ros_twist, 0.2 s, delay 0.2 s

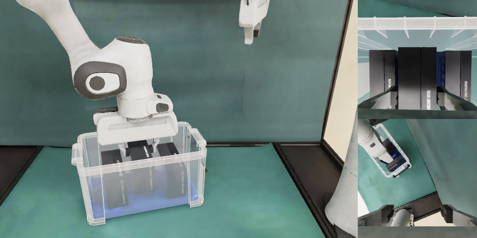R 237 -234 411, 0 -1 -100, 92 -39 1, 78. L 130 59 139, 0 -1 -100, 24 -97 1, 53. Camera -594 -30 563, 91 -2 -42, -2 -100 0

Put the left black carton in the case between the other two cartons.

right_twist: {linear: {x: 0.000, y: 0.000, z: 0.000}, angular: {x: 0.00, y: 0.00, z: 0.00}}
right_gripper: {position: 0.078}
left_twist: {linear: {x: 0.000, y: 0.000, z: 0.000}, angular: {x: 0.00, y: 0.00, z: 0.00}}
left_gripper: {position: 0.051}
